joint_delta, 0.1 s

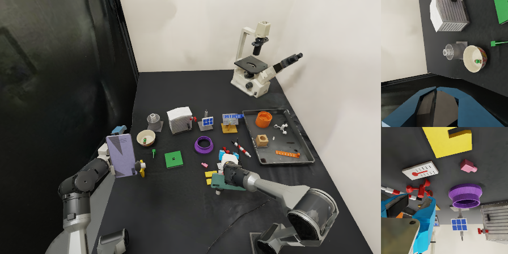R joints 40 84 -40 -58 36 52, 394 -189 63, 69 -15 -71, 22 98 1, 42. L joints 18 54 -59 -34 51 -99, 330 258 268, 87 -16 -47, -47 8 -88, 48. Camera -112 -6 858, 66 1 -75, 1 -100 -1

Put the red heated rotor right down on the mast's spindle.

R487514498487489506499 L500500500500500500501
